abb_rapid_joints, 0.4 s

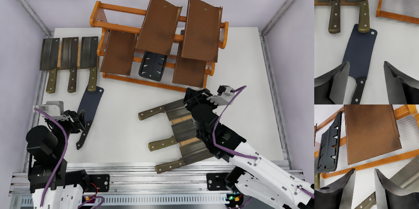R joints 44 68 45 -2 46 56, 325 -128 211, 95 -6 -29, -23 -77 -60, 31. L joints 7 32 29 -18 9 -1, 259 310 179, 94 -5 -34, -2 -100 8, 53. Camera 56 15 885, 31 -2 -95, -1 -100 1
T_ROB_R: MoveAbsJ [44.4,67.5,45.1,-1.7,45.7,56.0], vmax, fine, tool0;
T_ROB_R: g_MoveTo 30.5;
T_ROB_L: MoveAbsJ [6.9,31.5,29.2,-17.6,9.1,-1.1], vmax, fine, tool0;
T_ROB_L: g_MoveTo 53.4;

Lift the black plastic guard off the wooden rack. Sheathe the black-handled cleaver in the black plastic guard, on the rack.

T_ROB_R: MoveAbsJ [54.0,79.1,42.7,18.2,59.7,70.7], vmax, fine, tool0;
T_ROB_R: g_MoveTo 30.3;
T_ROB_L: MoveAbsJ [10.6,29.0,24.5,-12.3,15.5,8.3], vmax, fine, tool0;
T_ROB_L: g_MoveTo 53.0;
